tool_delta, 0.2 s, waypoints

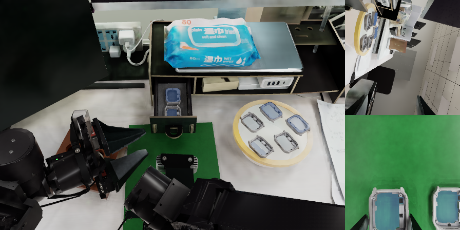R -1 566 188, -12 91 40, 99 12 1, 36. L -53 421 249, 89 9 44, -1 -98 22, 48. Camera 604, 0 80 60, 100 0 0

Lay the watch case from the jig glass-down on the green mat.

R494510509485501492489 L499498494500500500501
